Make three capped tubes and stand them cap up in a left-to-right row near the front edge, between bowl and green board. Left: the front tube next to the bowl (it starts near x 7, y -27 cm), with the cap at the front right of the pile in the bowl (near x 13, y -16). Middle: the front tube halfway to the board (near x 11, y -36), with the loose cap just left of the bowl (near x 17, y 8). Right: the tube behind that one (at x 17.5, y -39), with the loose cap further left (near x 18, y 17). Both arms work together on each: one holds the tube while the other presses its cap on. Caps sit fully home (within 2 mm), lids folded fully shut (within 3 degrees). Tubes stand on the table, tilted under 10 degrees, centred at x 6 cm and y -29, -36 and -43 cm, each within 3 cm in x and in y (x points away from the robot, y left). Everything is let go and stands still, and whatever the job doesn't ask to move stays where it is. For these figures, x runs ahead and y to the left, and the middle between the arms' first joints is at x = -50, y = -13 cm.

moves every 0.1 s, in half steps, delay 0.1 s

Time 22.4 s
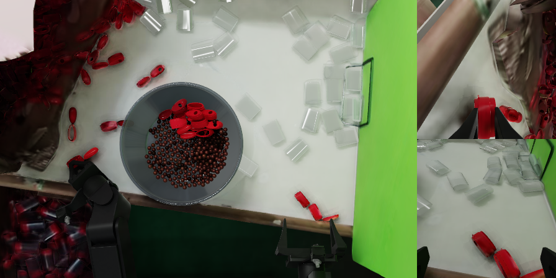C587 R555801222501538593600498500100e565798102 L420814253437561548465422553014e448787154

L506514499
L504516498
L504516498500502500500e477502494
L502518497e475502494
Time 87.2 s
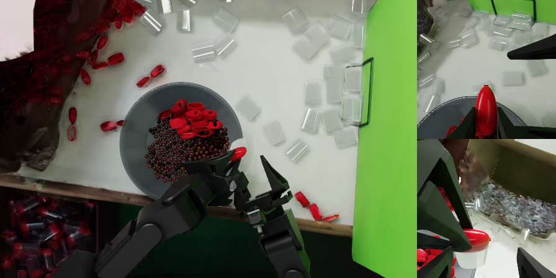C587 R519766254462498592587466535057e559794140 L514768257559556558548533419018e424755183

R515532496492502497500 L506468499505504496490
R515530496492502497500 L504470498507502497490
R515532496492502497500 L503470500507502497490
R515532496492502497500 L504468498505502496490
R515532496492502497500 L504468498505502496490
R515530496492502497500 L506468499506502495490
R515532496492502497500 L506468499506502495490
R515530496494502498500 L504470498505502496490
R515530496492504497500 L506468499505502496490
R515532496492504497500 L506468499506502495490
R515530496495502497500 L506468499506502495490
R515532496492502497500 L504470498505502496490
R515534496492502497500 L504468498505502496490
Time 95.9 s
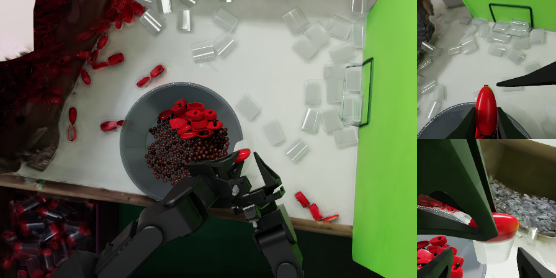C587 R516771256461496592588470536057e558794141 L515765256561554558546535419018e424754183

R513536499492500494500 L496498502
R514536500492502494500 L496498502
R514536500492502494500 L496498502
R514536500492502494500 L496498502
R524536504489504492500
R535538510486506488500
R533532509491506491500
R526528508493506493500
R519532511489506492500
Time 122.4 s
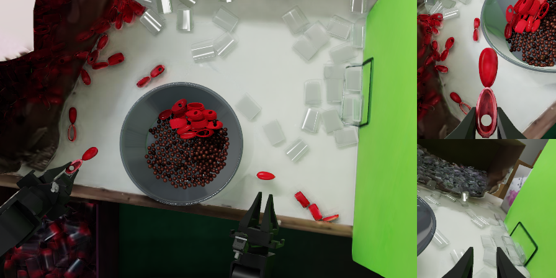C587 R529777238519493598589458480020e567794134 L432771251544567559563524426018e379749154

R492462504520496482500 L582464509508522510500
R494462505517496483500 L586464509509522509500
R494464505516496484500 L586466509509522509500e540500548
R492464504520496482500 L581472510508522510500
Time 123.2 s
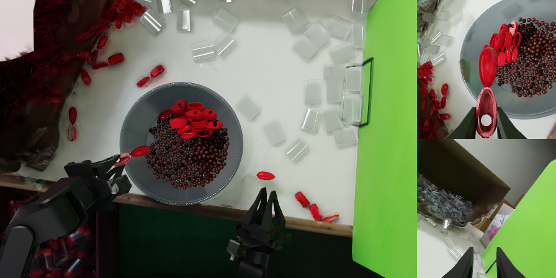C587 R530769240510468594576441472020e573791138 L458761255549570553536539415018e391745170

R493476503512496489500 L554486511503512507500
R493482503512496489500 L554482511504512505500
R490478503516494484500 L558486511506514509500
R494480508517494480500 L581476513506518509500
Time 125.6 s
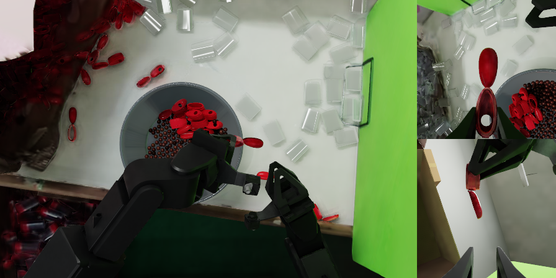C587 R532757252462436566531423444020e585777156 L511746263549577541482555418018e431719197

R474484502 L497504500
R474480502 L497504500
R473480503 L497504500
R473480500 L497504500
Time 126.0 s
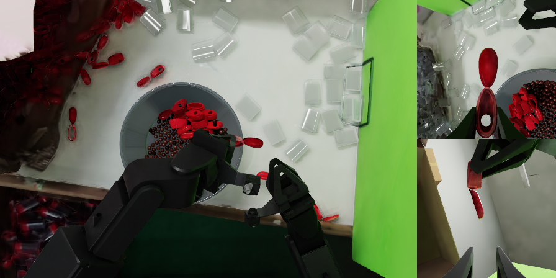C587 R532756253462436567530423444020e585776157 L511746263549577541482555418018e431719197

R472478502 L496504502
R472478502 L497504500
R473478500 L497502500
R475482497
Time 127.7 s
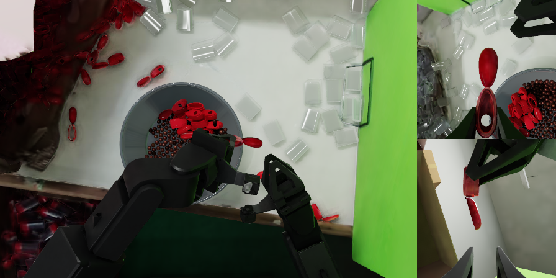C587 R529753255461436566530423444020e583776159 L511746263549577541482555418018e431720197

R495494497
R497494498
R497496498
R497494498
R497496498
R497496498
R497496498
R497496498
R497496498
R497496498
R497496498
R495480504500500503500
R491464509500502507500
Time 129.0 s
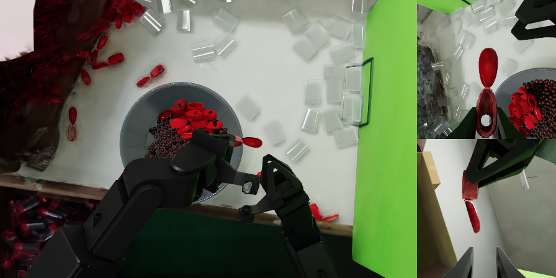C587 R528753255461436566531423444020e583776160 L510746263549577541482555418018e431720197

R488454511503502507500
R485456511503500507500
R491472516
R493484517499502504500
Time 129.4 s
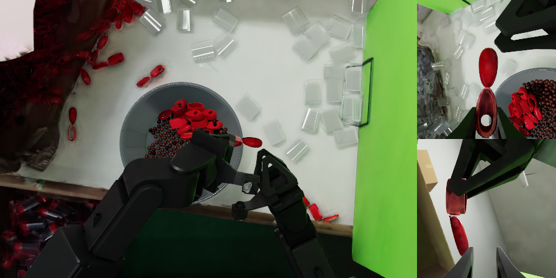C587 R525746257463434566533425443020e581774163 L510746263549577541482555418018e431720197

R493504520498502503507
R493518520499500502507
R496532524497502500511
R494534525496504499508
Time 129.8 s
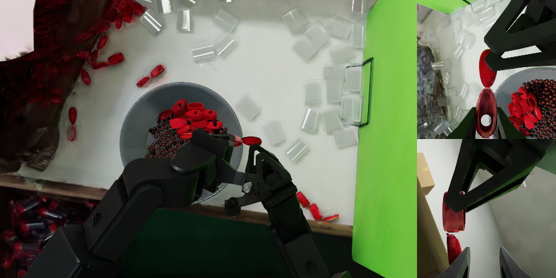C587 R521745259464433565535426443028e577774165 L510746263549577541482555418018e431720197

R487524522496504499511
R483514517497502500508
R479500509499500502506
R477494505
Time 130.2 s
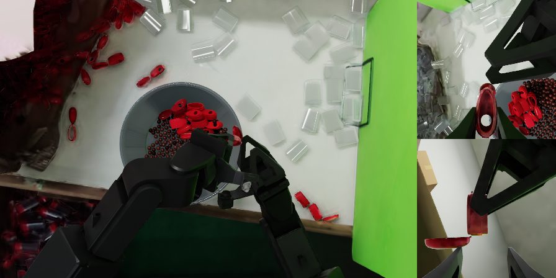C587 R518748262465434566535425443040e572774168 L510746264548577541482555418018e431720197

R484492501
R487492501
R487492501
R484490498
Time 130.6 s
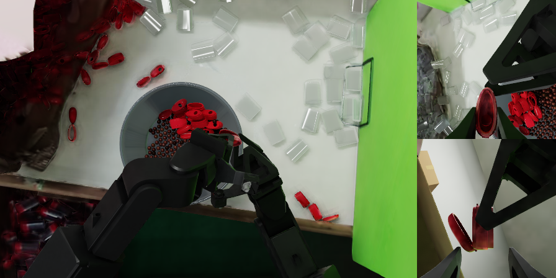C587 R515748263465434567534425444042e570774169 L510746264548577541482555418018e431720197

R487490498
R490492498
R488492499
R490492498
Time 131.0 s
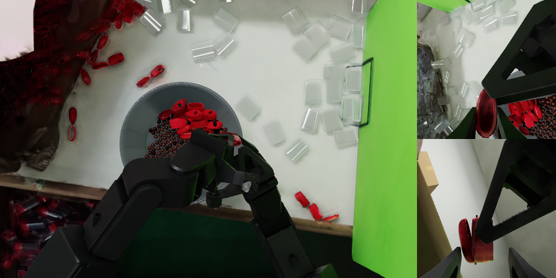C587 R513747263465434566534425444042e569774169 L510746264548577541482555418018e431720197

R494496498500500500494
R500500500500500500494
R502502501500500500480
R503504502500500500483
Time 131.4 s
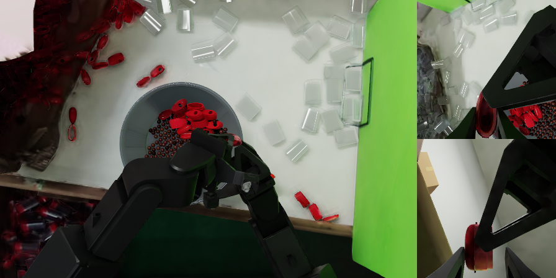C587 R512747263465434567534425444031e569774169 L510746263549577541482555418018e431720197

R502500501502500501492
hold
hold
R503496500
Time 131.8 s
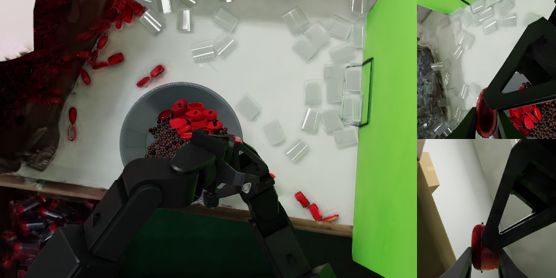C587 R512747263464435567534424444023e568774169 L510746263549577541482555418018e431720197

R503496500500500500506
R503496500
R503496500
R503496500
R503496500
R503496500
R503496500
R503496500
R503496500
R503496500
R503496500
R503496500
R501496498
R501496498
R501496498
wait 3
R501496498 L497500500499498502516
R501494498 L493502503499498502516
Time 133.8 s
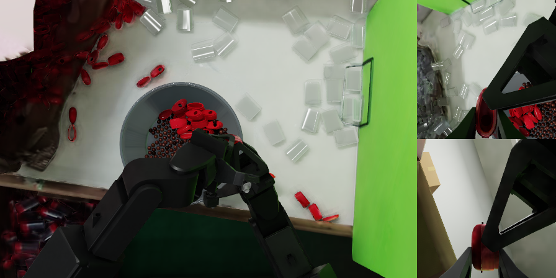C587 R511747263464435567534424444022e569774169 L510746263548577541482554418020e431720197

R504498501 L488486496500498497510
R508508506497502500500 L481472492
R510512507 L476466488
R508512506 L474462489
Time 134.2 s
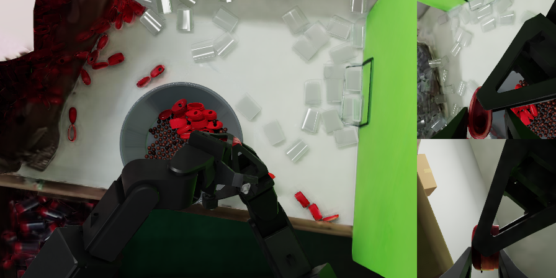C587 R511745262464433565536426443022e569773170 L509745262547578540483553417032e429720197

R506522502484494498500 L479472485515508493500
R505530496471486499500 L483484483524514487500
R507526483472484498500 L480498476525516486500
R502534480468484500500 L480506476525516486500
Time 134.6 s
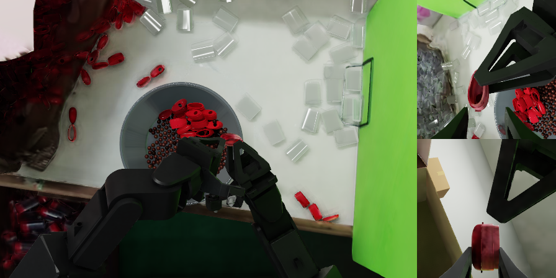C587 R512745263461441571539420455022e573773168 L505742260554571545481562424032e422723194

R498530482469486503500 L484500474526516487500
R497524480472486502500 L484500474527516490500
R497526483470488501500 L484504474527516490500
R502528484470490501500 L484510474526516491500
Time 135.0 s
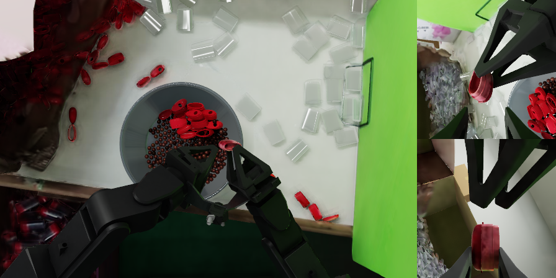C587 R511748261453457577545413479022e581773165 L502743257565557550481577439032e412731189

R505524486472490502500 L482514473526516491500
R508520489472492502500 L484518474527516492500
R508520489472494502500 L484520474526516494500
R507518490473494500500 L486522475526514494500
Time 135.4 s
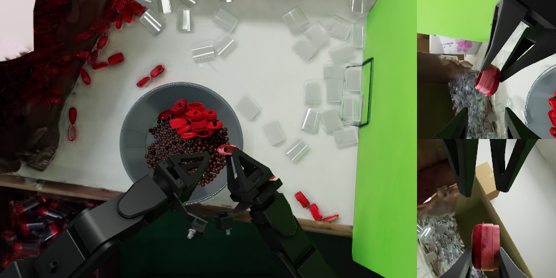C587 R510751259448472581548412501022e587771163 L499745254575540553482589457032e404736183

R506518492473496500500 L486522478528514495500
R512516494474498502500 L487526476528516495500
R512512494473500503500 L484528481526514494500
R512510496473502503500 L483530486525512496500
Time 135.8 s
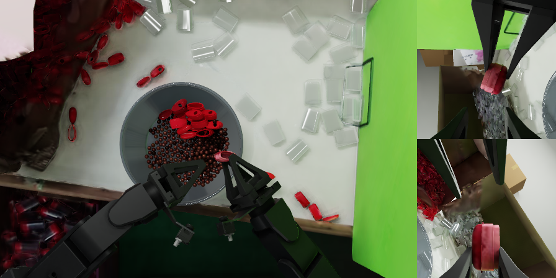C587 R509754256444489582549416522022e590769162 L497748252582524552484597480032e399741178

R510506497476500503500 L484532488527510497500
R511506498474502502500 L484532491528510495500
R510506500474504502500 L482538497527510497500
R506504499476504503500 L484542501526508498500
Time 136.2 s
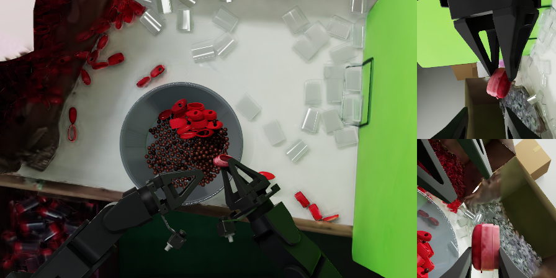C587 R508757253444505583551423539022e591768162 L497751248588507546489599506032e397747174

R506506499476506503500 L484538506527508497500
R506506499476506503500 L489538505528508498500
R502506497474506502500 L493536510528506498500
R501504498474508502500 L501530508528508495500
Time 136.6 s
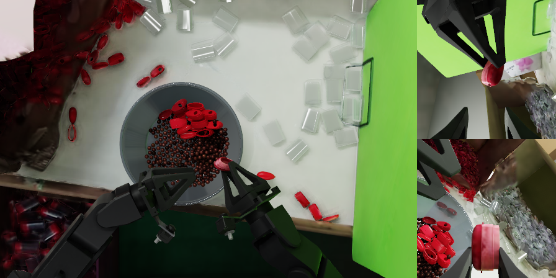C587 R509759251446521582553433552022e591768163 L493756248591495540492595531032e398752172

R500502497476508503500e477512505 L503530510530508496500e543534506
R498504499477510501500e475514504 L501534513531506497500e546532508
R498506499476512503500 L502526518531504495500
R500510497474512502500 L504522522531504497500
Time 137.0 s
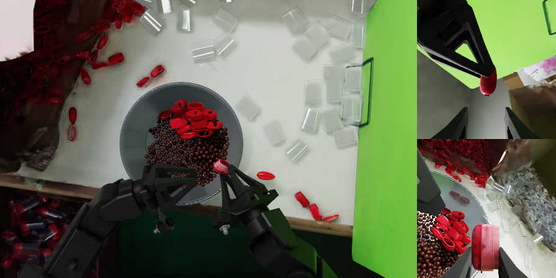C587 R508760250451536579556443560022e588769164 L494761247594483528498584554032e405757173

R502502504486508502500 L507512525517500497500
R501496508 L510504527
R507502507 L511488515
R507504507 L516482509
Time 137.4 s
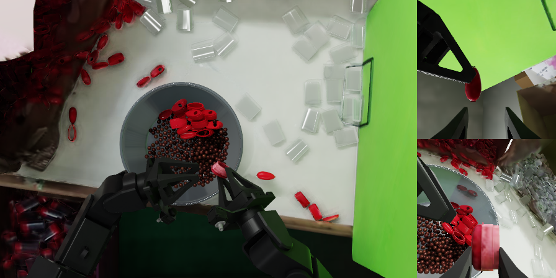C587 R507761249454542578558448563022e586769165 L495765249595480526500579562032e412759175

R507504507 L521486505
R507504507 L522486503
R507504507 L517488504
R507504507 L511488505
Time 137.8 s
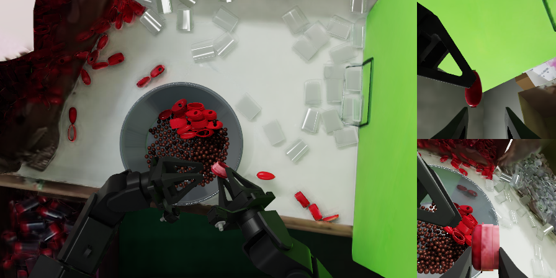C587 R507761249454542578558448563022e586769165 L497765249595480525500578562032e413759176

R505506506 L507488505
R502506504 L507488505
R503506502 L508488503
R503506502 L508488503
R502506501 L508488503
R502506501 L508488503
R502506501 L508488503
R502506501 L508490503
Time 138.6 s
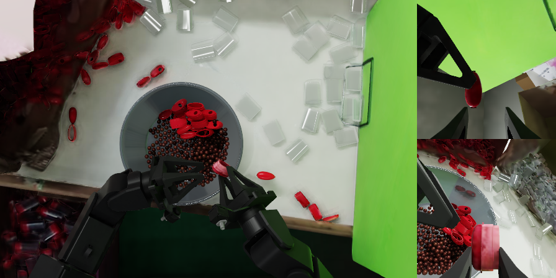C587 R508760249454542578559449562022e585770165 L498764249595480525500578563032e413759176

R502506501 L503494502
R502504501
hold
L498500503
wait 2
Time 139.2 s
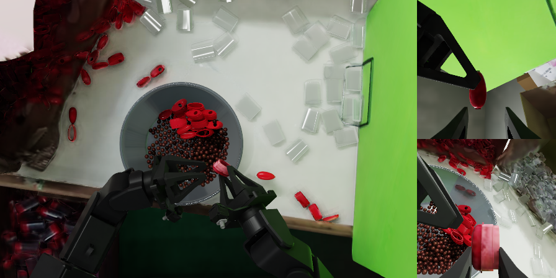C587 R508760249454542578559449562022e585770165 L498764250595480525500578563032e414758177

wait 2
L513488499499502502500
L524480497500504503500
L530474492503506500500
L533478491503506500500
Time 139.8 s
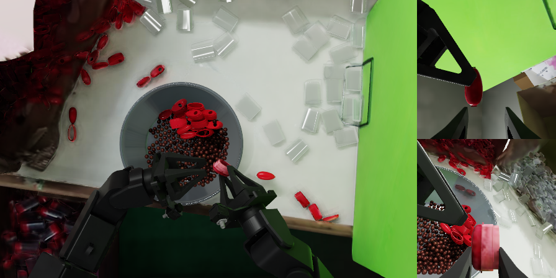C587 R508760250454542578559449562022e585770165 L499762251595482526498578562032e414757178

L527486492
L516490492
L513492495
L519492494
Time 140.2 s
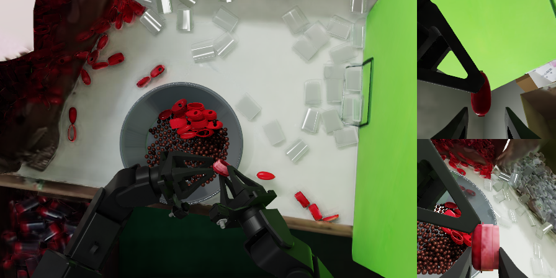C587 R508760250454542578559449562022e585770165 L502760252595481525499578562032e416757179

L522492496
L520494497
L511498495
L504502498
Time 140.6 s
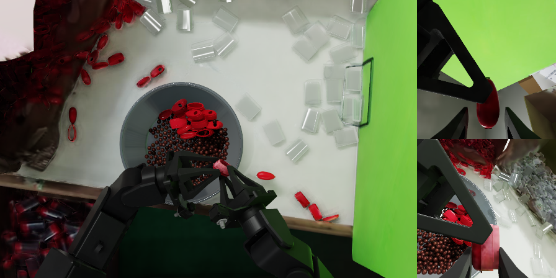C587 R508760250454542578559449562022e585770165 L506758252595480524500578563032e418756180

L502504497
L502504497
L502504497
L502504497
L502504497
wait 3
L502504497
L503506495
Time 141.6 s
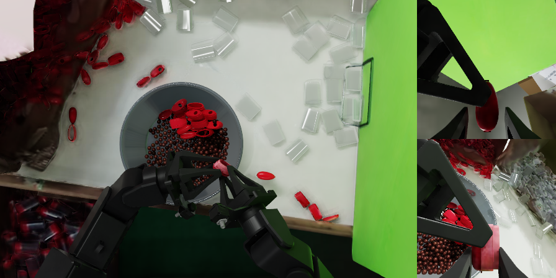C587 R508760250454542578559449562022e585770165 L506759251595481524500578563032e418756180

L503506495498500499479
L502504497498500499479
L502502497498502499490
L502502497500502500494
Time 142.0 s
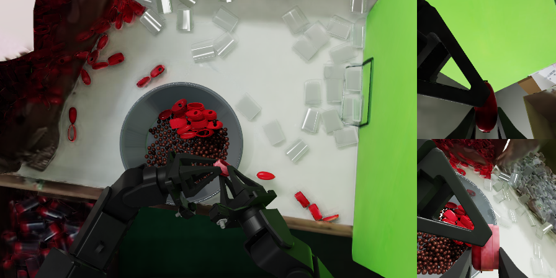C587 R508760250454542578559449562022e585770165 L506759251595481524500578563018e418756180

L502500497500500497494
L502500497500500497494
L502500497498502499504
L502502497
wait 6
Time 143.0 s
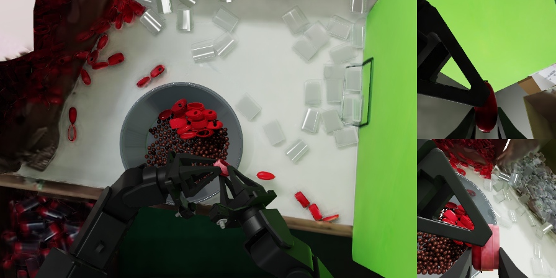C587 R508760250454542578559449562022e585770165 L506759251595481524500578563018e418756180

R500502500500500500515 L501500498
R502504501500500500515 L498500499500498500500
R513496485500500500509 L496502499
R525490468 L494502498
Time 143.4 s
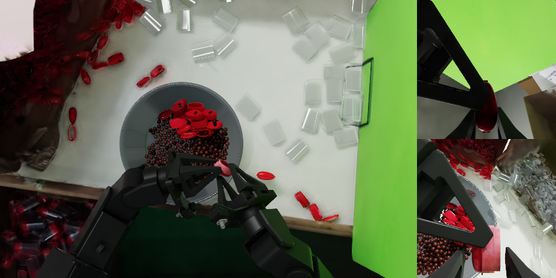C587 R508760249454542578559449562036e586770165 L506759251595480524501578563018e418757180

R533482457498504499500 L494500498
R533480457497506500500 L494500498
R529472462497512505505 L493498500
R534476465493520507505 L493498500
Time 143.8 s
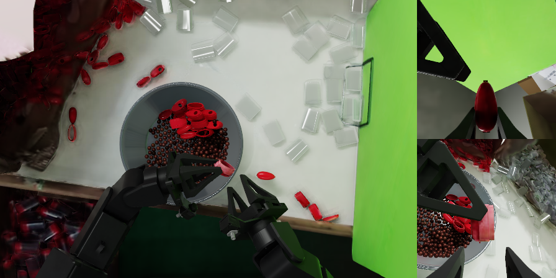C587 R514758243458545579563451561037e589771161 L506759251595480524501578563018e418757180

R535482471489524509509 L494498501
R538490478486528510506 L493498503
R535502495488530511500 L493498503
R534516507488530511500 L493498503
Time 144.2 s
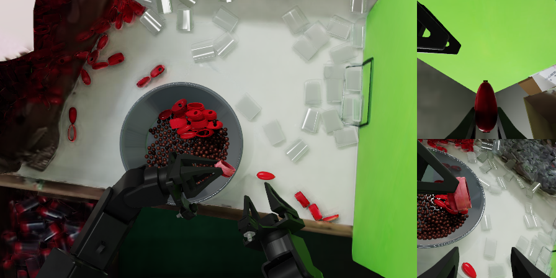C587 R524756240473551582577460550046e588773159 L507759251595480524501578563018e418757180

R538536519483530510500 L488486496491502489500
R541546532484532508500 L484476491480504476500
R542554537481534509500 L486476485478504475500
R540554538481534509500 L483474486477502474500
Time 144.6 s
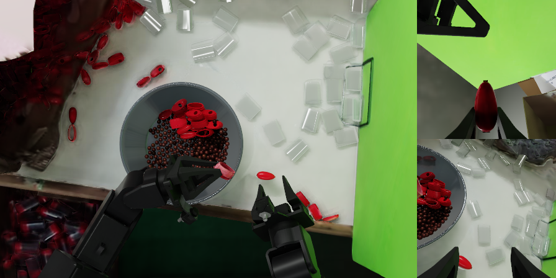C587 R532760245488557581589470534046e583777158 L506757250593473524511583554018e418759178

R540552538483534510500 L482466485478502472500
R538550536483534510500 L479468485480504473500
R538550536481534509500e476498517 L478470487480504473500
R533546536483532510500e477492523 L476470488478500472500
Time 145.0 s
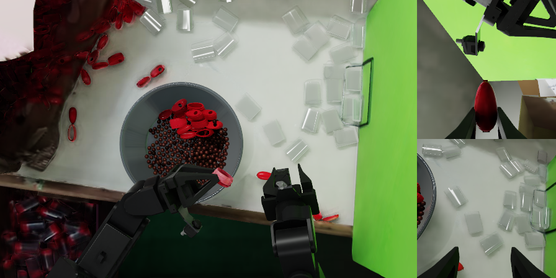C587 R540771251504566575597480513046e577779159 L505751247587459527530588537018e417763174

R532540535485534507500 L482472485478502472500
R526544528484534508500 L485472482478506472500
R519546525486532510500 L485476487480506473500
R523542526486534510500 L486476485480504473500
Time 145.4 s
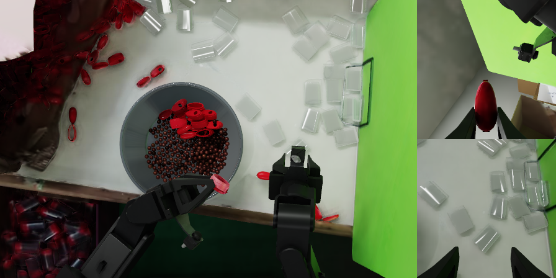C587 R546780257517574565599487490046e570778164 L503747244578447533549585520018e417768170

R518544523484534508500 L490482486478506472500
R515542520484534508500 L493482483479508471500
R508544516486534510500 L496484488479508471500
R508544513487534508500 L502482484479508471500
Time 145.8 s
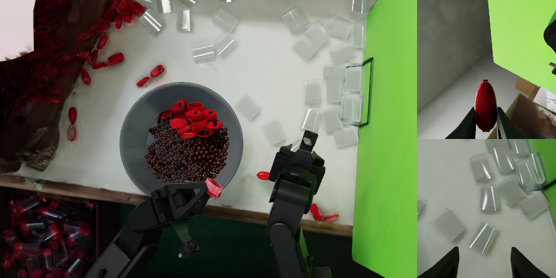C587 R550789261527581552593492465046e562776168 L501745242569439540565576504018e417772166

R503546510487532508500 L503486485479508471500
R501544508487534508500 L502488484479510471500
R499544504486534510500 L502494487479510471500
R495544504486534510500 L502494487479510471500
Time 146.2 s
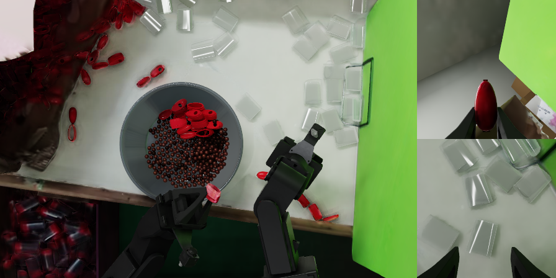C587 R551798262532587537582494443046e554773173 L501744240559434547579560487018e420777162

R496546502484534508500 L503498485479510471500
R493548500484534508500 L504498483482512470500
R493528500490518508500 L505504486482512470500
R494512498493502503500 L504506491481510472500
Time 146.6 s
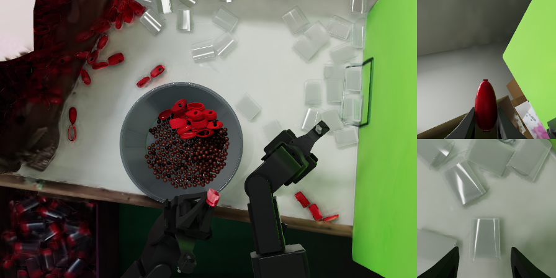C587 R551806262534591523567493426046e547767180 L502745238549431554587540472018e424782157

L504510491479510471500
L505510489480512469500
L507512490482512470500
Re514494505 L506512492481512472500
